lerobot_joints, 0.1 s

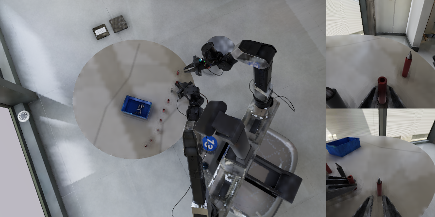R joints -2 88 -37 -39 30 -24, 411 -260 488, 65 48 -59, 59 -81 -1, 15. L joints -62 147 -117 -27 45 8, 416 -176 454, 81 -30 -51, -35 -94 0, 10. Camera 313 165 1508, 9 -16 -98, -86 -51 0
{"right_j1.pos": -2.3, "right_j2.pos": 88.1, "right_j3.pos": -37.0, "right_j4.pos": -39.3, "right_j5.pos": 30.5, "right_j6.pos": -23.6, "right_grip.pos": 15, "left_j1.pos": -62.0, "left_j2.pos": 146.7, "left_j3.pos": -117.0, "left_j4.pos": -26.6, "left_j5.pos": 44.5, "left_j6.pos": 8.0, "left_grip.pos": 11}

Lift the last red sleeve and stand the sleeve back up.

{"right_j1.pos": -2.6, "right_j2.pos": 88.2, "right_j3.pos": -36.8, "right_j4.pos": -39.7, "right_j5.pos": 30.5, "right_j6.pos": -24.0, "right_grip.pos": 28, "left_j1.pos": -61.7, "left_j2.pos": 147.1, "left_j3.pos": -117.3, "left_j4.pos": -27.0, "left_j5.pos": 44.2, "left_j6.pos": 8.4, "left_grip.pos": 0}
